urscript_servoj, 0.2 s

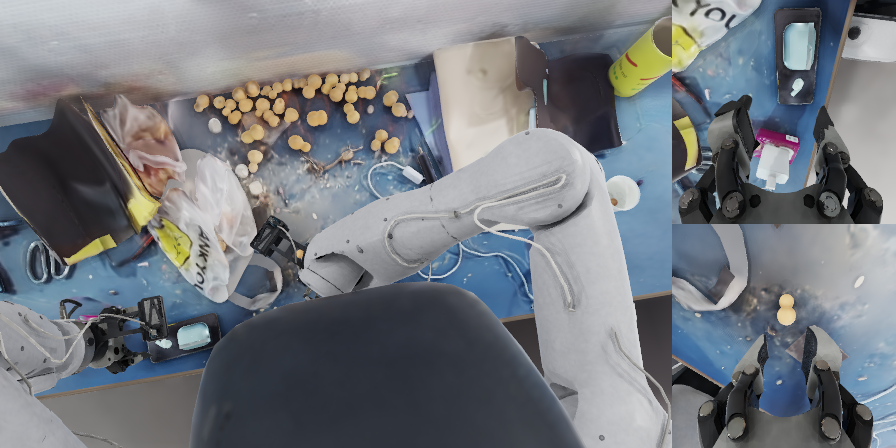R joints 12 -85 -43 -105 35 39 19, 294 30 57, 17 20 -97, 74 -67 -1, 37. L joints 135 72 -59 -127 27 8 30, 199 352 124, 2 -27 -96, -100 -9 0, 60. Camera 184 -1 1009, 18 -3 -98, -16 -99 0
servoj([0.2126, -1.4832, -0.7432, -1.8324, 0.6050, 0.6805, 0.3323]) # right
rq_move(177) # right
servoj([2.3482, 1.2648, -1.0378, -2.2098, 0.4627, 0.1324, 0.5313]) # left
rq_move(129) # left

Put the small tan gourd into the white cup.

rq_move(179) # right
servoj([2.3459, 1.2646, -1.0363, -2.2082, 0.4637, 0.1303, 0.5330]) # left
rq_move(127) # left
